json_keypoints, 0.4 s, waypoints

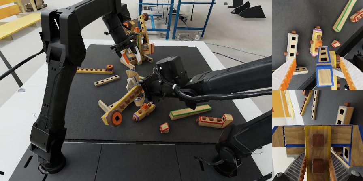R 247 -4 178, 61 62 -49, -29 -40 -87, 31. L 361 33 248, -14 -46 -88, -52 -72 46, 63. Camera -218 11 557, 77 0 -64, 1 -100 1
{"right": {"points": [173.9, -78.4, 237.5, 254.5, 6.4, 200.4, 239.4, -14.2, 156.0]}, "left": {"points": [378.1, 88.2, 353.2, 339.6, 2.9, 267.3, 382.7, 62.9, 228.8]}}

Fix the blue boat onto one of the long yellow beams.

{"right": {"points": [203.1, -125.7, 243.0, 294.3, -80.3, 176.5, 280.5, -107.7, 150.9]}, "left": {"points": [378.7, 87.8, 354.4, 340.9, 1.9, 268.7, 384.7, 62.1, 230.0]}}
